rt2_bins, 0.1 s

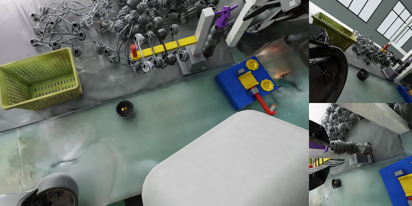R 492 -373 304, 21 59 -78, -96 29 -3, 42. L 175 418 214, 81 -52 -26, -51 -42 -75, 22. Camera 152 58 894, 27 -9 -96, -30 -95 0

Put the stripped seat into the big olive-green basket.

0 128 128 128 128 128 128 139 133 131 141 123 119 134 255
